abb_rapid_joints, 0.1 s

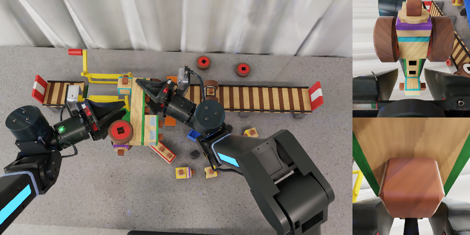R joints 29 128 59 75 -30 100, 430 93 278, 51 86 9, 6 -14 99, 31. L joints 7 93 36 35 65 -68, 365 133 291, 49 -86 -15, -6 14 -99, 46. Camera 150 3 845, 33 1 -94, -1 -100 -1
T_ROB_R: MoveAbsJ [29.1,127.7,59.1,75.4,-29.9,100.4], vmax, fine, tool0;
T_ROB_R: g_MoveTo 31.4;
T_ROB_L: MoveAbsJ [6.6,93.3,36.5,35.0,65.3,-67.8], vmax, fine, tool0;
T_ROB_L: g_MoveTo 45.8;

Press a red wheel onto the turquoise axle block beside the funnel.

T_ROB_R: MoveAbsJ [29.1,127.6,59.1,75.6,-30.0,100.4], vmax, fine, tool0;
T_ROB_R: g_MoveTo 0.0;
T_ROB_L: MoveAbsJ [4.0,95.4,36.1,39.9,62.6,-71.2], vmax, fine, tool0;
T_ROB_L: g_MoveTo 46.9;
